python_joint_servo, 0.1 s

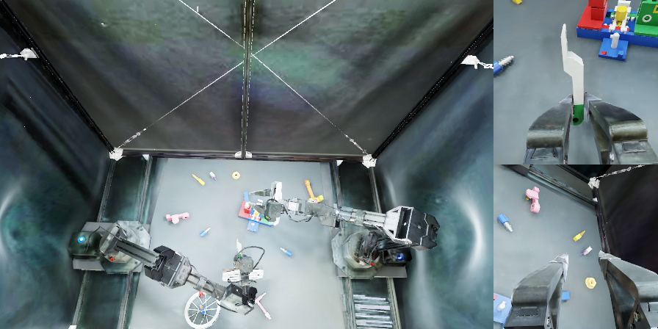R joints -23 -10 43 -23 -16 -15, 152 -34 221, 25 91 -34, 84 -2 55, 30. L joints -22 51 -24 50 100 -124, -18 5 51, 87 13 -48, 10 -99 -10, 9. Camera -202 5 1269, 43 -2 -90, 2 -100 3
right.servo_j([-0.396, -0.167, 0.758, -0.405, -0.272, -0.264])
right.gripper.move(0.030)
left.servo_j([-0.386, 0.892, -0.422, 0.865, 1.747, -2.164])
left.gripper.move(0.009)

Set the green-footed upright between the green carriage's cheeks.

right.servo_j([-0.386, -0.103, 0.794, -0.477, -0.459, -0.056])
right.gripper.move(0.029)
left.servo_j([-0.383, 0.933, -0.496, 0.888, 1.797, -2.187])
left.gripper.move(0.000)
